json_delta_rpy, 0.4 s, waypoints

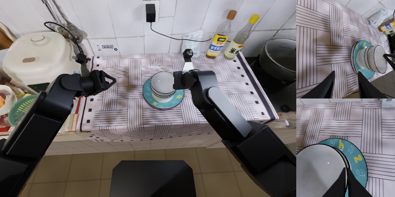R 566 -96 121, 61 22 -76, 17 -97 -15, 3. L 525 175 159, 56 -53 -63, -5 -79 61, 38. Base. Camera 219 27 572, 49 0 -87, 0 -100 -1

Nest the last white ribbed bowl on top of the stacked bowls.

{"right": {"position": {"x": 2.0, "y": 0.0, "z": 2.0}, "rotation": {"roll": -0.1, "pitch": -0.6, "yaw": -0.2}, "grip": 0.00}, "left": {"position": {"x": 1.1, "y": -0.7, "z": -1.2}, "rotation": {"roll": -0.2, "pitch": -0.1, "yaw": 0.4}, "grip": 0.40}, "base": {"forward": -0.1, "left": -0.2, "turn_left": 0.0}}
